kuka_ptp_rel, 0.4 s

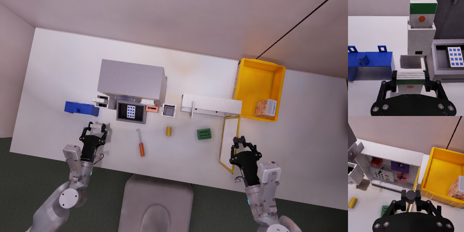R joints 66 67 -61 -106 93 37 -23, 582 -252 230, 84 25 -48, 28 -96 0, 16. L joints -14 47 30 -112 -61 24 39, 555 253 90, 93 1 -36, 0 -100 -1, 44. Camera 605 -44 812, 5 1 -100, 14 -99 0

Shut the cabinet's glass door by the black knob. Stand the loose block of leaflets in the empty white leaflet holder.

R: PTP_REL {A1 0.88, A2 -11.09, A3 -0.37, A4 0.53, A5 5.35, A6 -0.81, A7 -19.04}
R: GRIP(1.6)
L: PTP_REL {A1 -10.06, A2 -13.22, A3 5.69, A4 -1.19, A5 -0.19, A6 10.29, A7 12.98}
L: GRIP(34.0)
